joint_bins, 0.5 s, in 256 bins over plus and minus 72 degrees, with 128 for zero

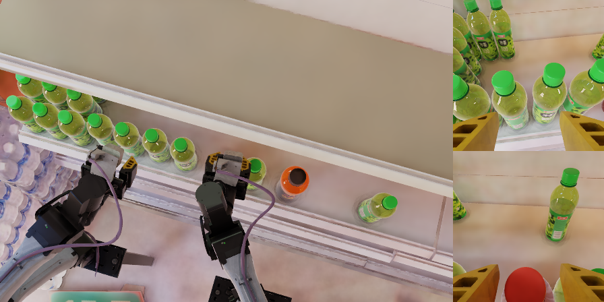R joints 39 61 43 -11 30 15, 311 -85 224, 90 9 -42, 10 -100 0, 50. L joints -28 38 45 -39 -19 -12, 239 163 249, 86 -10 -50, -11 -99 1, 50. Camera 56 -145 1495, 21 6 -98, 28 -96 0

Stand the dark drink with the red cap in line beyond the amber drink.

128 128 128 128 128 128 26 128 128 128 128 128 128 135
